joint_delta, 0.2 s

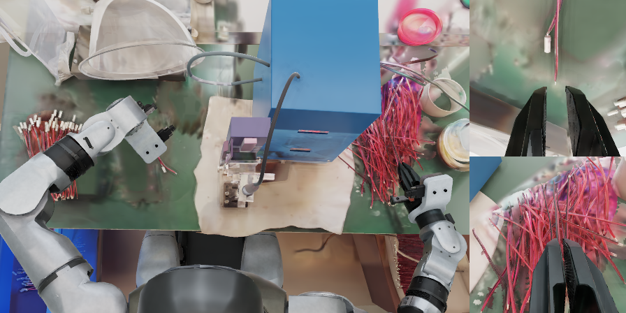R joints 16 -53 -15 28 47 -6 44, 224 -384 59, 87 16 -47, 18 -98 -1, 2. L joints -77 54 -83 8 23 -1 -69, 318 161 44, 19 16 -97, -64 77 0, 13. Camera 148 -2 855, 12 -6 -99, -1 -100 6

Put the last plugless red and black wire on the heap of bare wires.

R467516519550483471513498 L519483493527510510521501
